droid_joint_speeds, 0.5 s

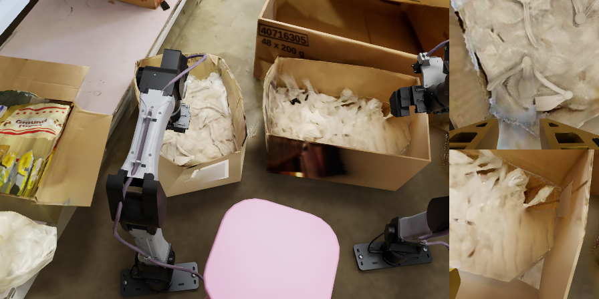R joints -13 76 97 -83 -5 -12, 270 -356 308, 48 -1 -88, 1 -100 2, 94. L joints -15 94 102 -86 -6 -1, 317 244 242, 24 6 -97, -21 -97 -11, 27. Camera -310 177 1145, 51 -6 -86, -11 -99 0

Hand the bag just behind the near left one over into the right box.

[0.00, 0.00, 0.00, 0.00, 0.00, 0.00, 0.00, 0.00, 0.29, 0.11, -0.06, 0.00, 0.25, 0.72]
